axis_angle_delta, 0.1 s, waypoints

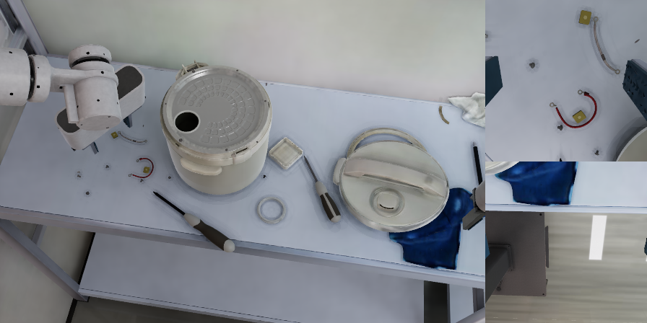R 417 -412 211, 3 2 -100, 3 -100 -2, 94. L 544 281 98, 17 18 -97, 79 -61 2, 75. Camera 65 -57 983, 46 7 -88, 16 -99 0

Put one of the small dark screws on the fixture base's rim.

right position: 0.1 0.1 0.2; rotation: -0.42 -0.62 0.66 0.1
left position: -2.8 2.9 -5.1; rotation: -0.17 0.76 -0.63 3.4; gripper: 7.6
